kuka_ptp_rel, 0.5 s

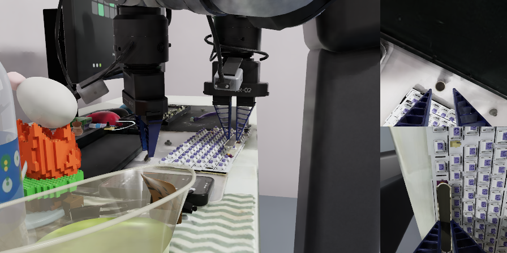R joints -64 -13 86 -107 -50 88 -63, 156 41 34, 0 5 -100, 99 -13 0, 15. L joints -26 30 -32 -105 37 95 10, 306 126 23, 6 -9 -99, 57 -81 11, 32. Camera 124 675 184, 18 -96 -20, -98 -18 0

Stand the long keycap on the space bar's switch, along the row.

R: PTP_REL {A1 0.34, A2 0.04, A3 0.41, A4 0.62, A5 0.47, A6 -0.56, A7 -0.18}
R: GRIP(27.9)
L: PTP_REL {A1 -1.05, A2 1.35, A3 -2.12, A4 1.07, A5 1.42, A6 -1.86, A7 -1.08}
L: GRIP(8.0)
